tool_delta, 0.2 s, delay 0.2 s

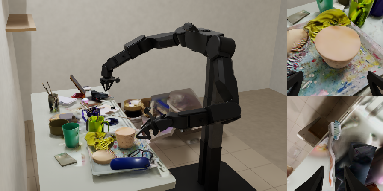R -269 772 2249, -6 100 3, -48 -1 -88, 30. L -14 733 1471, -84 50 22, 26 2 96, 99. Camera 833, 0 34 94, 100 0 0

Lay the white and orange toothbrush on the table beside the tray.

R505494509500501491501 L500500500500500500501
